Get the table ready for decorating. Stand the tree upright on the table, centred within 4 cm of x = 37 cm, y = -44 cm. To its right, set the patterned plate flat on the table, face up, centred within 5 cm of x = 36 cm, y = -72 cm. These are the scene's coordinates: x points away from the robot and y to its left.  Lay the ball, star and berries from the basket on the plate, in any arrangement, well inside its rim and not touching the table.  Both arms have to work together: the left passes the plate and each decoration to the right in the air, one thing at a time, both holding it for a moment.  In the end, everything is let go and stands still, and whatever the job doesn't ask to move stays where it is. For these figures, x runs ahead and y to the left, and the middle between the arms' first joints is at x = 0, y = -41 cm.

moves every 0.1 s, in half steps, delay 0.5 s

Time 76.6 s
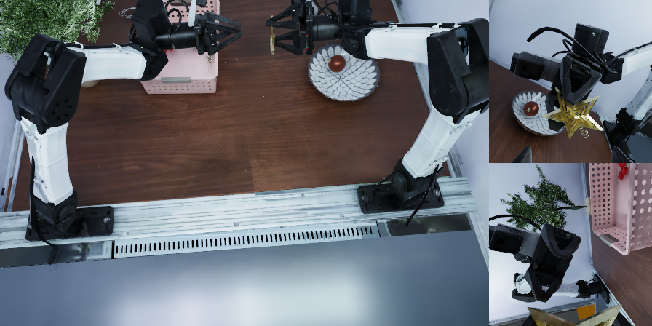C567 R515659403402520504520598492048 L495653398599499510508448415059

R586598472485486433490 L459542517471480540491
R588586474488486435490 L461532517473480540485
R589578478488486437490 L461528517473480540491
R593572482490488437490 L463528517473480540486
R593572484488490437490 L463536515473480540491
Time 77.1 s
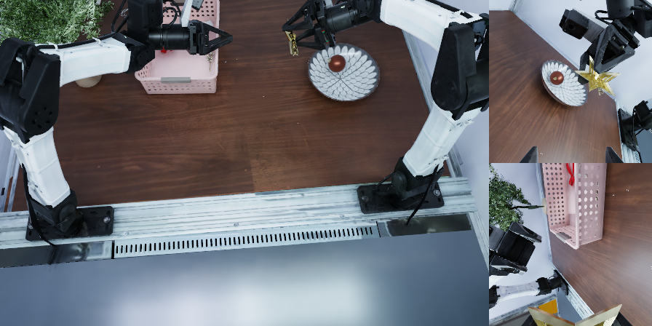C567 R527668403414551499551586497048 L488664401594527521534436431047

R595568483490490437490 L463546515469480540486
R597564485490490437490 L463560515467480540491
R597560487490490437490 L463574513463480543491
R599558489490490437490 L463580511461478543500
R596560489490492437490 L464576508459478543500
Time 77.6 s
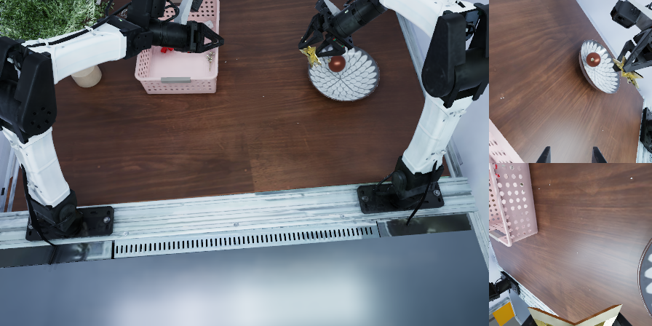C567 R540680402439579493579561501048 L482669404582551527557437447025

R592564490490492439490 L466570506459478541500
R577570487490494447490 L468568504459478541500
R563568488491496455490 L470566498461478539500
R545556483492496466490 L475558490466482530500
R531556478490498477490 L477552486468486528500
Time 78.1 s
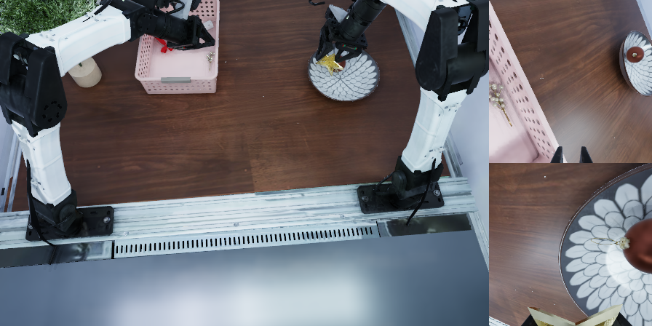C567 R554689403470595491595530506048 L476677409563572527577446465013

R519554479491498485490 L483544483472488524500
R513554481491500491490 L489538491475490520500
R511550481489500493490 L489538487477490518500
R509542481490500495490 L493534482479494515500
R507538481492500495490 L495530484479494513500
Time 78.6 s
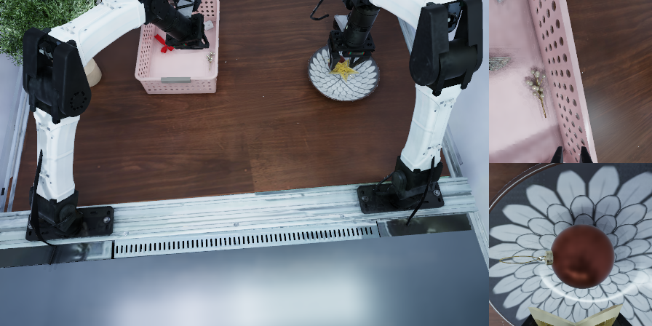C567 R564697403494599490599507509048 L471685413544587522590459484013

R507538480492500495490 L497526486481494513500
R506542478490500495490 L497528486481494513500
R506538478490500495490 L495530482481494511500
R506536478490500497490 L497528480483496509500
R506532476490500497490 L497524480484498507500
